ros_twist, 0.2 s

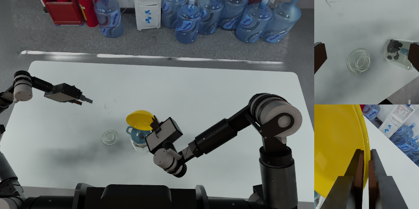R 388 -35 286, 82 30 -48, 52 -74 43, 3. L 489 314 237, 6 -56 -83, -14 -83 55, 74. Camera 30 -46 1162, 44 0 -90, 2 -100 1

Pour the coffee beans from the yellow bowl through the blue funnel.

right_twist: {linear: {x: 0.097, y: -0.103, z: -0.044}, angular: {x: 0.37, y: 0.79, z: -0.32}}
right_gripper: {position: 0.000}
left_twist: {linear: {x: 0.000, y: 0.000, z: 0.000}, angular: {x: 0.00, y: 0.00, z: 0.00}}
left_gripper: {position: 0.074}
